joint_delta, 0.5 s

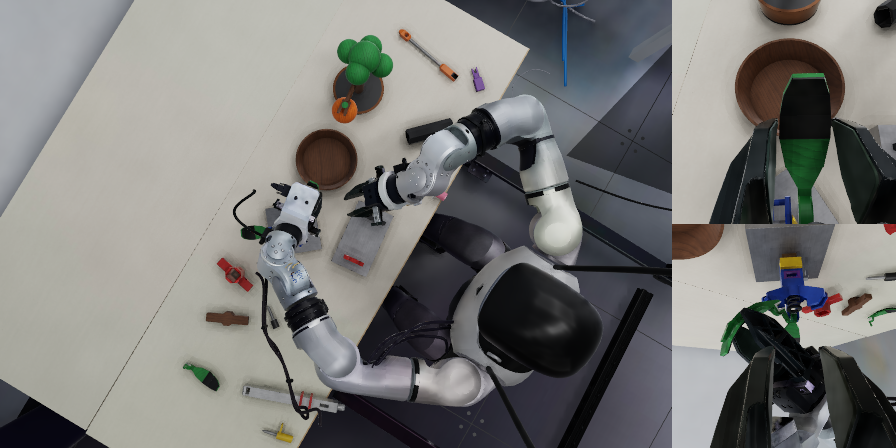R joints -93 -58 60 -11 -52 -54 36, 305 -6 183, 46 51 -73, -67 73 9, 25. L joints -99 45 -95 36 -75 13 -52, 382 16 132, 12 -75 -65, -98 -17 2, 27. Camera 293 65 1083, 2 -3 -100, -83 -56 0

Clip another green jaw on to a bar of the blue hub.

R500500500500500500500499 L526468514570487465491489
